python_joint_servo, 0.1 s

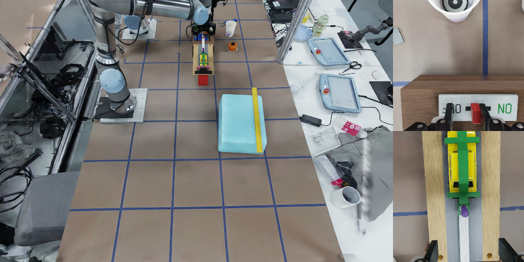R joints 115 -73 94 -112 -91 -244, 480 -2 179, 0 0 -100, -100 2 0, 72. L joints -85 -104 -109 -56 90 7, 540 285 113, 0 0 -100, -2 -100 0, 34. Camera 434 -1117 997, 0 49 -87, 100 -1 -1
right.servo_j([2.009, -1.283, 1.640, -1.948, -1.582, -4.257])
right.gripper.move(0.072)
left.servo_j([-1.487, -1.809, -1.900, -0.984, 1.562, 0.116])
left.gripper.move(0.034)

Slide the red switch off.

left.servo_j([-1.474, -1.808, -1.903, -0.982, 1.562, 0.129])
